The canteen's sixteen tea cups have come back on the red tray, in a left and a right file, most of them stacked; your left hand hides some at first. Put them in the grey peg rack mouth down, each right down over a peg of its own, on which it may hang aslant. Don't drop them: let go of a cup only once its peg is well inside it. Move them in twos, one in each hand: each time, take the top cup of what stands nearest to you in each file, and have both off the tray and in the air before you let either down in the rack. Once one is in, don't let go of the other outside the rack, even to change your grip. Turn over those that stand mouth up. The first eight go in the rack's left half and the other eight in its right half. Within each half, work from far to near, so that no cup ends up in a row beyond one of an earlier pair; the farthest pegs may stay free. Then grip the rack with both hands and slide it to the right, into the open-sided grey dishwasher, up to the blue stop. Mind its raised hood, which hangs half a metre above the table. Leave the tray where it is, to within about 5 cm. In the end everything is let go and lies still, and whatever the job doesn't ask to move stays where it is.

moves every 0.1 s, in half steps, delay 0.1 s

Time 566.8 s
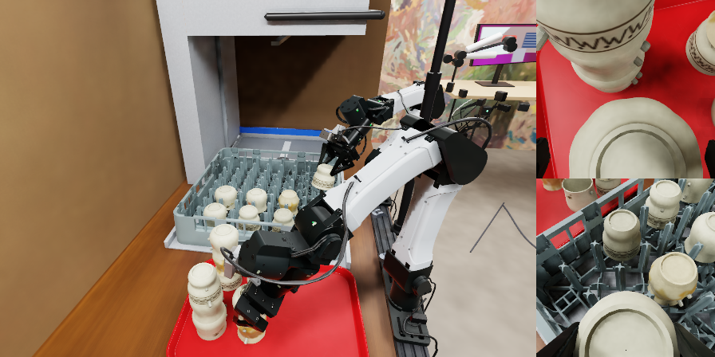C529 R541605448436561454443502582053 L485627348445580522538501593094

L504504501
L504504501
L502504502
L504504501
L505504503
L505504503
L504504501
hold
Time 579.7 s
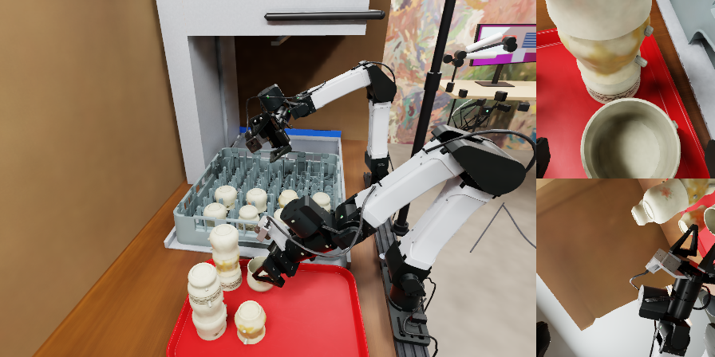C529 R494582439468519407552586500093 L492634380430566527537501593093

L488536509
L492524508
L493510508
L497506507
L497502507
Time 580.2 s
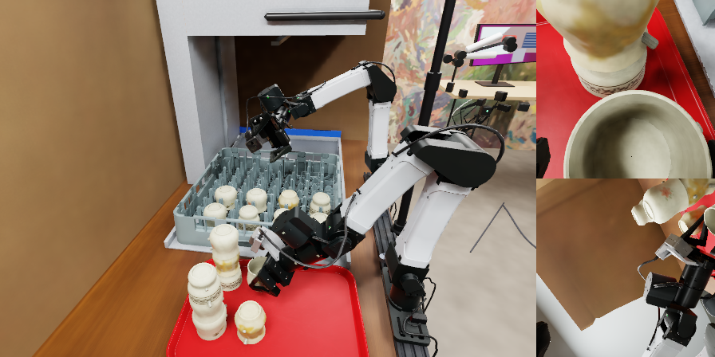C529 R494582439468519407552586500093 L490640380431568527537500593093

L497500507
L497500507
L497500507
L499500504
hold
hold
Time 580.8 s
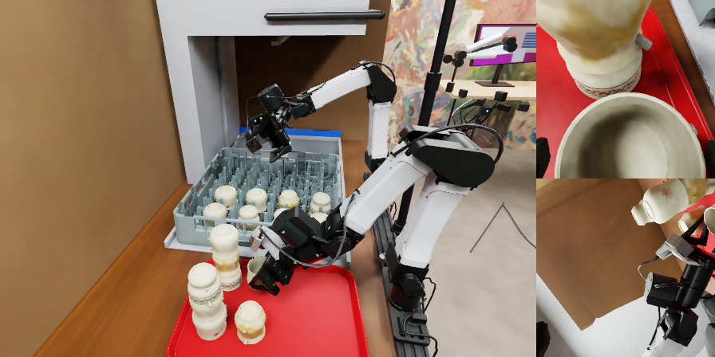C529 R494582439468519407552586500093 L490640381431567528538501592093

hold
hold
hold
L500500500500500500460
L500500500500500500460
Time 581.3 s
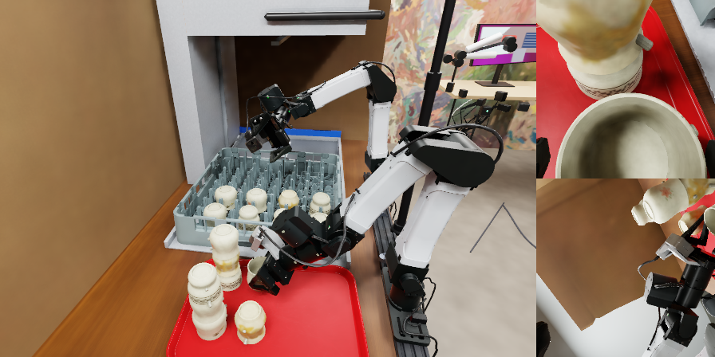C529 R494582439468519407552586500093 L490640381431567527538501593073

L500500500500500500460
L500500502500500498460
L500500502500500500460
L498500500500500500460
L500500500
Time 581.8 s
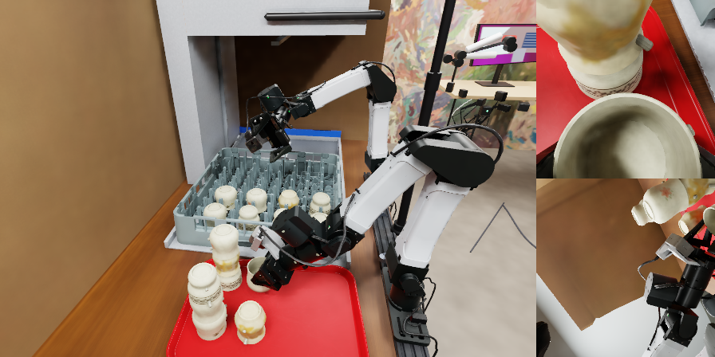C529 R494582439468519407552586500093 L490640381431567527538502593067

hold
L502488500
L504478499500500502490
L509454496502500508490
L511434494503498514490
L503412503515494521490
L501406512527488523490
L500410529545484519490
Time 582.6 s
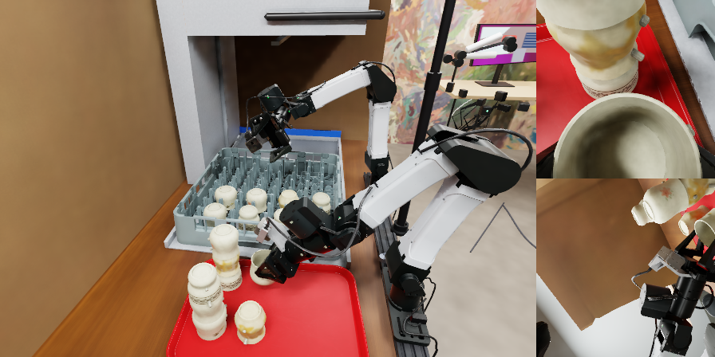C529 R494582439468519407552586500093 L492629381426562528536501593067

L501412541559484516490
L498408556575484514490
L497404562586484512490
L499404570595488504490
L501408571600492499490
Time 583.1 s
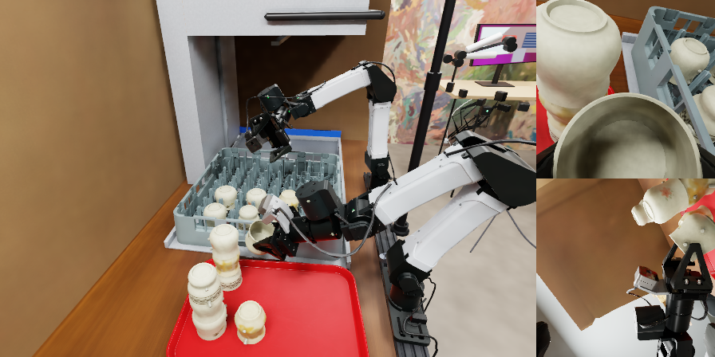C529 R494582439468519407552586500093 L491613391417537541529467590067

L502408575603498494490
L502416573606502487490
L503430569602508480490
L502436565599512476490
L502440557593514476490
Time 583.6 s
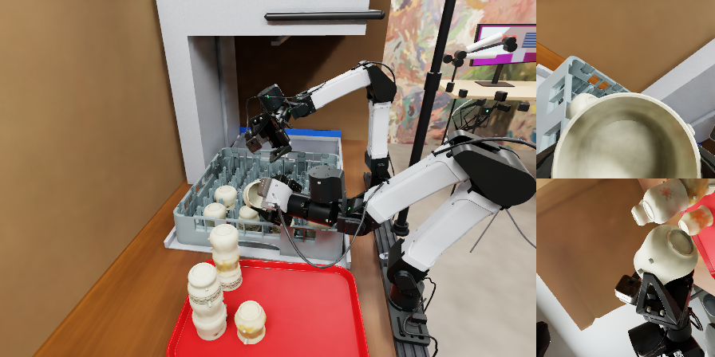C529 R494582439468519407552586500093 L490595408418504557532421552067

L501440551587514477490
L496446538573512480490
L494446528564510482490
L491454514545506488490
L489456506530502496490
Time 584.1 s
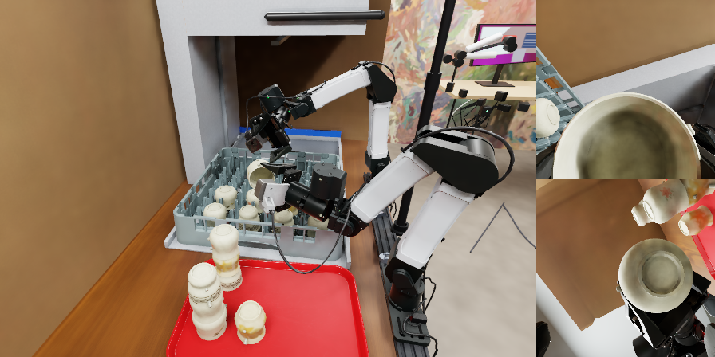C529 R494582439468519407552586500093 L492591417422490562523403513067

L490456500519500502490
L490456500513498505490
L492454500512498508490
L492454502510498508490
L494462499508500508490
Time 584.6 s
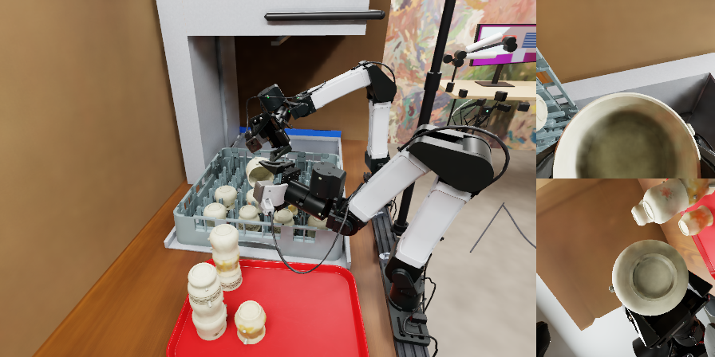C529 R494582439468519407552586500093 L491589418422488561521403507067

L498476498505500505490
L500486498
L500494498
L500494498
L502496498
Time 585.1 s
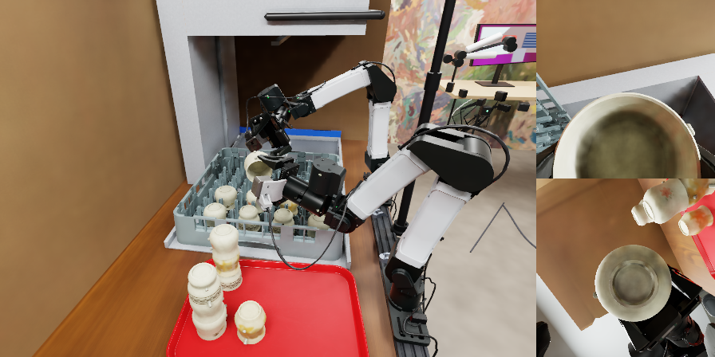C529 R494582439468519407552586500093 L490586418422485561523403505067

L502496498
hold
hold
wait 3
R495504487504504499500
R492508471508506498500
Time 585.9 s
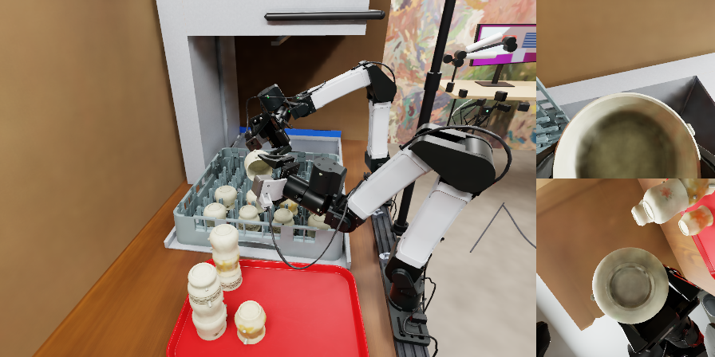C529 R494582439468520407552586500093 L490585418422484561523403505067

R484514444512514499500
R482516416516520499500
R482516418515524495500
R479520433515528493500
R479514460511528494500
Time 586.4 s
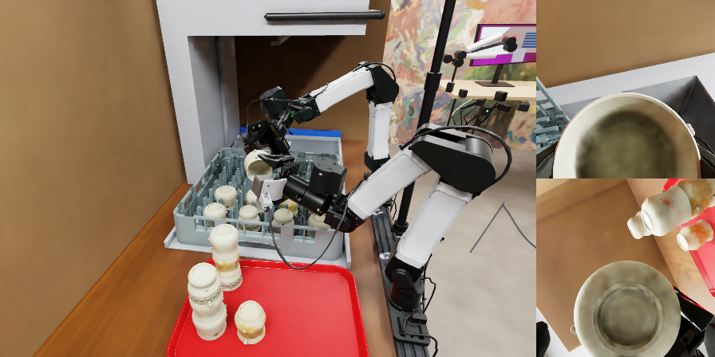C529 R492584426460528413550586504093 L490585418422484561523403505067

R482510473509524496500
R487506486505516497500
R492500493502510498500
R499498494
R502498491
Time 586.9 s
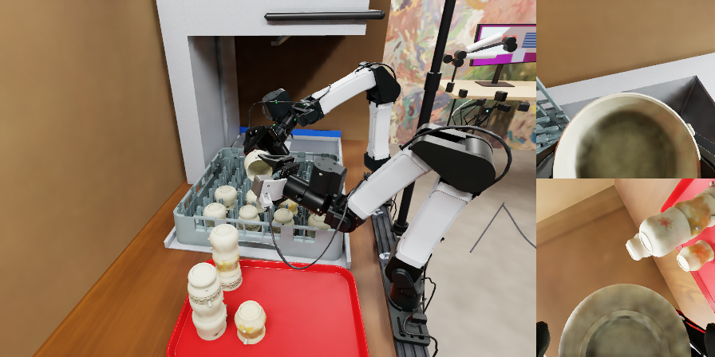C529 R489586424452532418551586503093 L490585418422484561523403505067

R504498491
R506498490
R506498490
R505498493
R503498497
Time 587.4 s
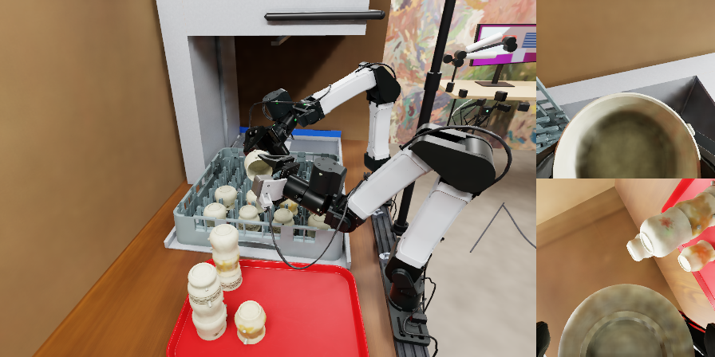C529 R490586423452532418552585502093 L490585418422484561523403505067

hold
hold
R500498500500500500460
R500498500500500500460
R500498500500500500460
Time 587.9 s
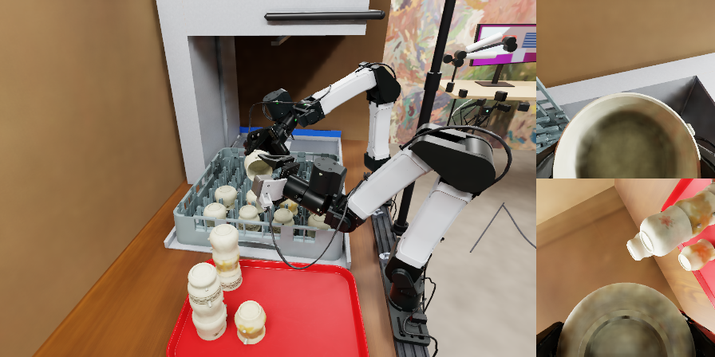C529 R490586423452532418553585502073 L490585418422484561523403505067

R502498500500500500460
R502498500500500500460
R502498500500500500460
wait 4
L500500500500500500528
L500500500500500500528
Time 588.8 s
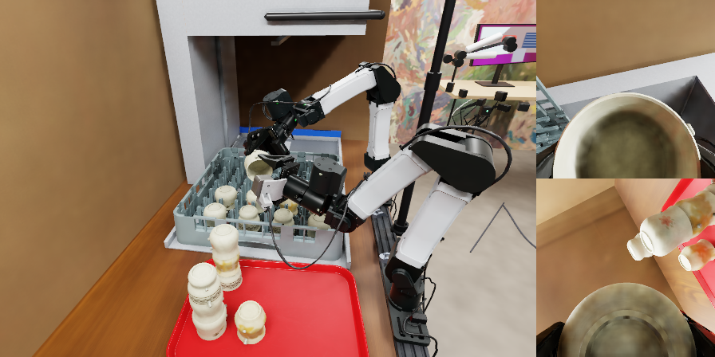C529 R489586423452532418553585502073 L490585418422484561523403505071

L500502500500500500523
L498504500
L498504500
L498504502
R500498508 L499504496498510500500
R499498515498496500490 L499504488496518501500
R498498529 L503504477495528503500
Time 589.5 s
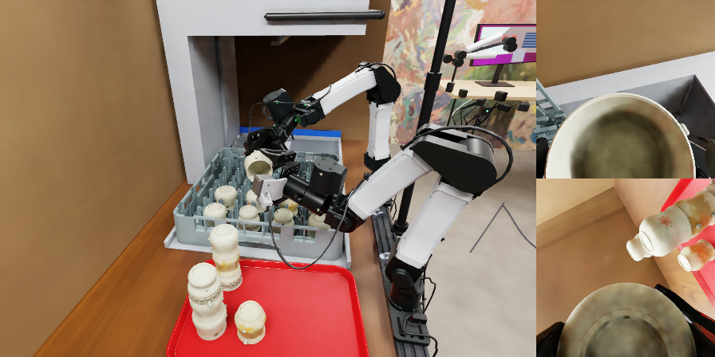C529 R490586422452532418553585502073 L490585416423484562524403505094

R500496539497492503490 L509504474495536503500
R492500559505492511490 L513516466484532503500
R493504569512490518490 L517532464472526504500
R489506580525488529490 L516544453459514509500
R482502586532486542490 L518544443449504517500
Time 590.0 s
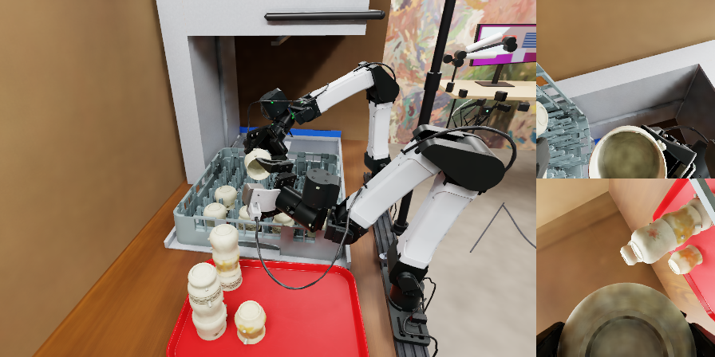C529 R489591434454537419554584507073 L488588405430490571526404513094

R474496596543484556490 L516552433440496523500
R467492601549480563490 L514560425432492527500
R462502608557476565490 L511568420426490528500
R458510616564474568490 L508572416422488527500
R455524620572470566490 L508572414418490526500
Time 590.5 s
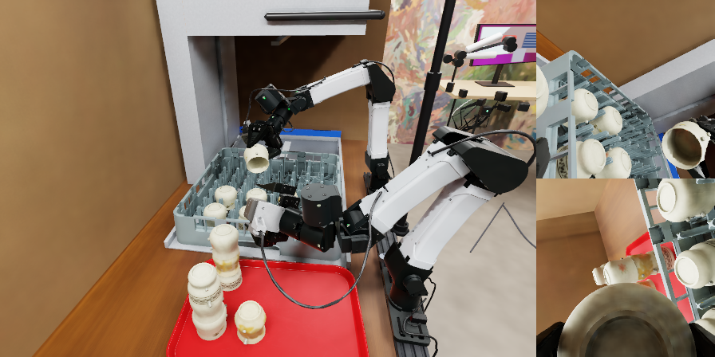C529 R486593455449547428529589536073 L488599387423512563530420552094

R454530627577468563490 L505568411415490523500
R451532631581462562490 L503560409414494521500
R452532635585460561490 L497550409414498519500
R454532635586456557490 L490538406415502514500
R457532634585454553490 L487536404416504510500
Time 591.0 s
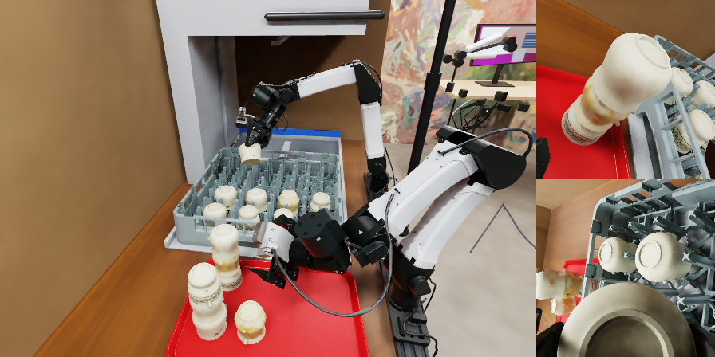C529 R480600480445561443494565576073 L490614369420538547528454585094

R459530630584452547490 L488542408423506502500
R462532625581452542490 L489544412427508495500
R465530614575452535490 L491540420435510492500
R468528607570454530490 L492536426441510490500
R473522592561460526490 L495530438453510490500
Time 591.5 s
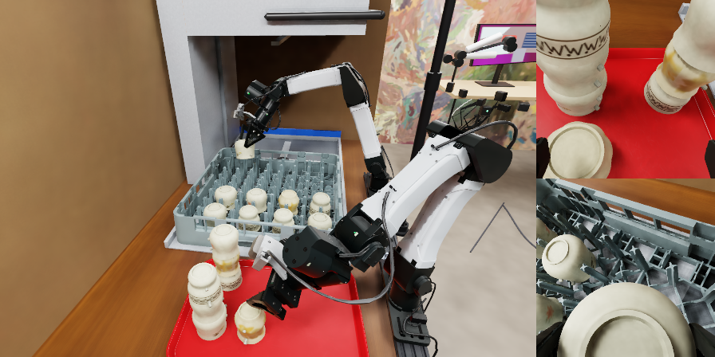C529 R474606502443571459461520590073 L490622354425559530531490595094

R476518579551466520490 L496526446461508488500
R484512550534476513490 L496516462474506493500
R486510532520486508490 L494508475485502497500
R490508521509492504490 L497504484493500497500
R489506517505496503490 L497504488
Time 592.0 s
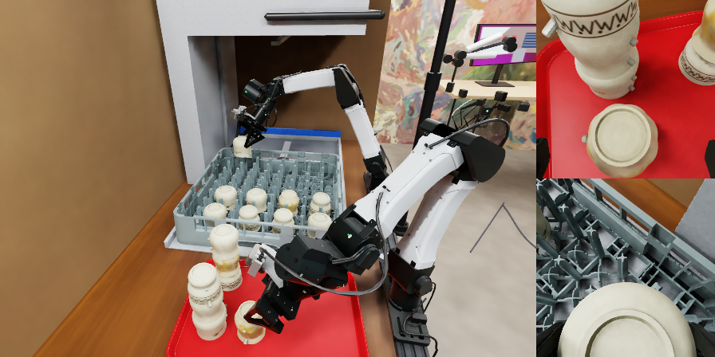C529 R473607510442575467448498585073 L490625348428566523535505594094

R489504515 L498502490
R491506514 L498504490
R494506511 L498502492
R498504509 L499502496
R497500505
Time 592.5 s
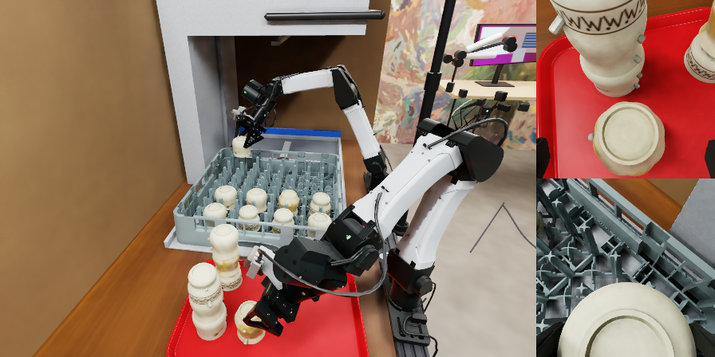C529 R472609512442575467447497585073 L489625347429567522534505594094

R498496500
R498496498
R500498498
hold
hold
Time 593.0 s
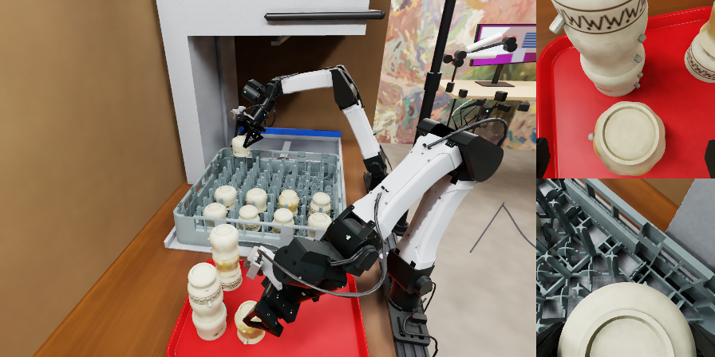C529 R471608512442574467447496585073 L489625347429567522534505594094

hold
hold
hold
L496512501502502498489
L492524502501502496489
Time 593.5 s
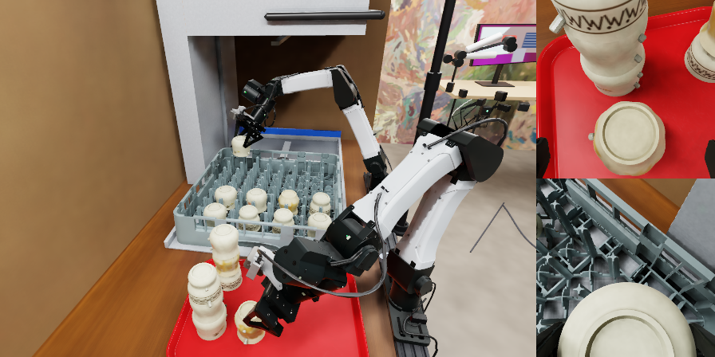C529 R471608512442574467447496585073 L489626347429567523534504594088

L485548507500506492495
L478562511500508492500
L478564513500508492500
L481554518498508492500
L485534518499508496500
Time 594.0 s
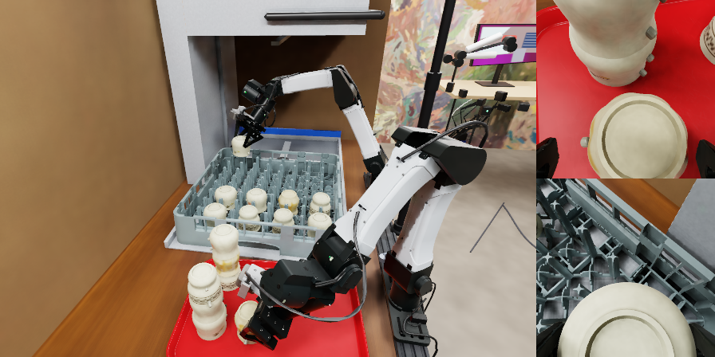C529 R471608512442574467447496585073 L486638347435572525535500594083

L487522515498506498500
L490508512
L492502512
L494498511
L494498511
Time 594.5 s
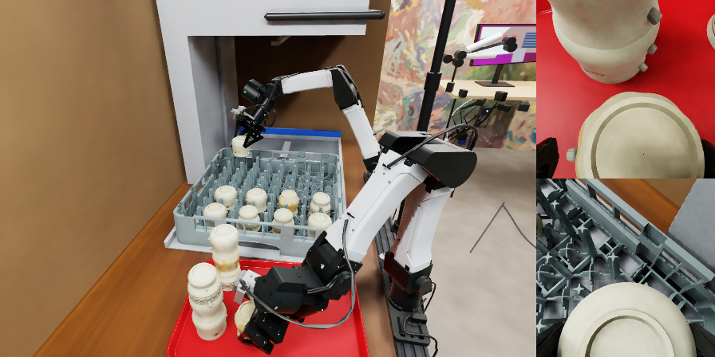C529 R471608512442574467447496585073 L485641347436573525536500593083

L494498511
L494498511
L496500509
L497500507
L501502504
hold
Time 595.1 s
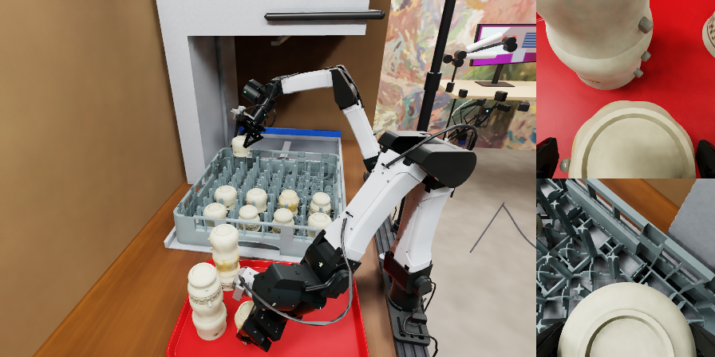C529 R471608512442574467447496585073 L485641348436572526538501593083

hold
hold
R500498498 L502502502500500500460
R500496498498502500490 L502502502500500500460
R500490498 L502502500500500500460
R499486496496504501490 L502502502502500500460
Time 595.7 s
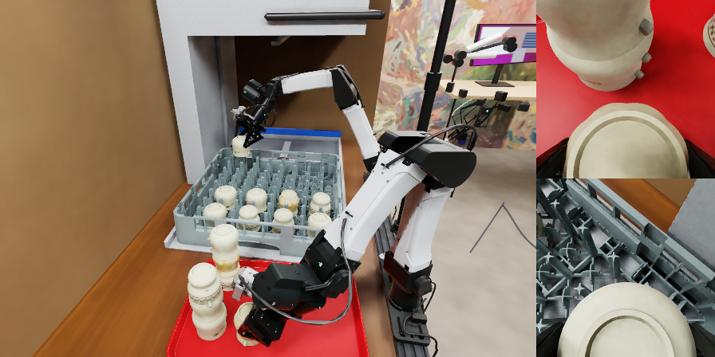C529 R471608512442574467447497585073 L484640348435572525538501593064

R499480496496504501490 L506492501500500502460
R499476494496506501490 L508480498
R497472495497506503490 L514458497499498506490
R496470493497504503490 L519436492498496511490
R496468493 L516418509499500513490
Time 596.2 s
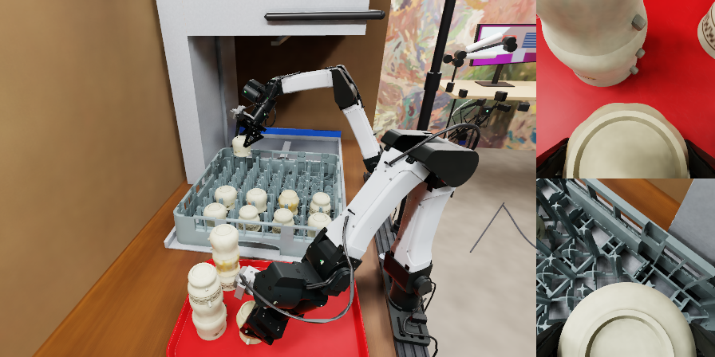C529 R472607511443575466450500586073 L486637349436572525538501593064

R494468491499504504490 L522416526502504508490
R494472491499504504490 L520416553504510501490
R496474491 L512406573504516501490
R496472491 L500396594503520503490
R496472491501502506490 L498396605502522502490
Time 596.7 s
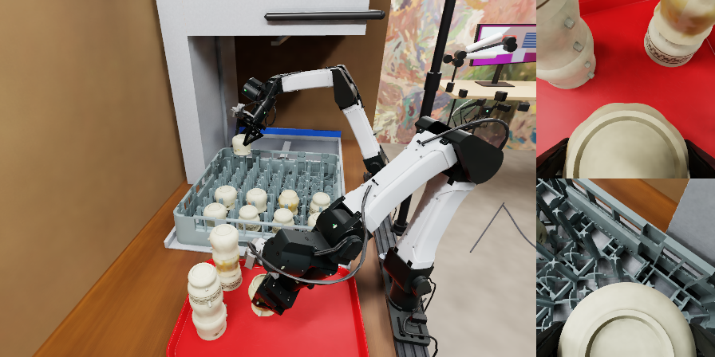C529 R472606511442575467452502588073 L493626361443575533547497588064

R496472491501502506490 L498404621503524497490
R495472489501502506490 L495410630503524495490
R495472489501502506490 L487416640502526498490
R497472486501502506490 L480424645499526496490
R497474484503500505490 L470444652497526497490
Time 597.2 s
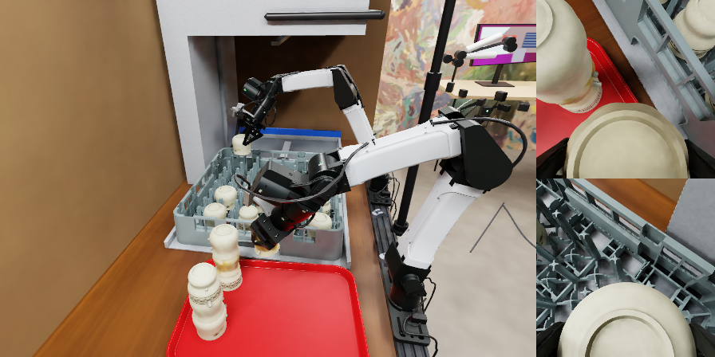C529 R472606511442574467453503588073 L492610392458578546569494572064

R497474484504500507490 L465454657498524498490
R497476484504498507490 L455464661498520502490
R496480482504498507490 L452470664499516504490
R498484482503498505490 L446478665499510506490
R500490482503498505490 L440482667502506510490
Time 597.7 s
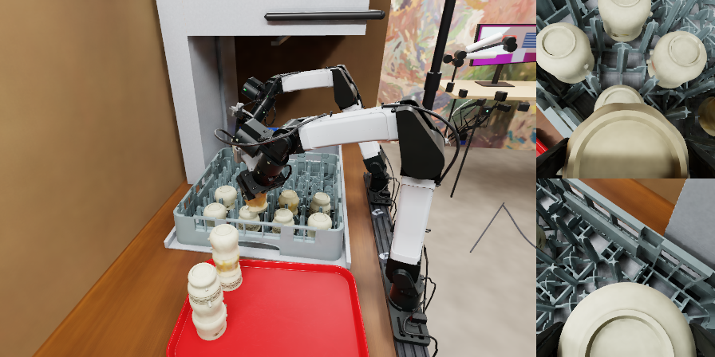C529 R471605511441574467453502588073 L485607430469579552583496555064

R502496481503496503490 L435486663505500511490
R504500481 L434490660507496513490
R504502481505494503490 L436496649511492514490
R504510481505494503490 L438498640514490515490
R504514481507492503490 L443500623515486513490
